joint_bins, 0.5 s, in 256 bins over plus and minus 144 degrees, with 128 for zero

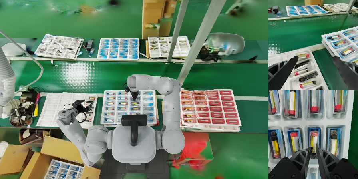R joints 21 -88 -49 -81 81 41 34, 424 4 100, -1 0 -100, 100 -4 -1, 14. L joints 105 -75 -140 -112 16 37 -83, 355 395 148, 73 -34 -59, -38 -92 6, 82. Camera -145 -16 1280, 48 2 -88, 1 -100 -2

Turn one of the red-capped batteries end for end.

132 124 123 128 102 97 141 26 128 128 128 128 128 128 128 255
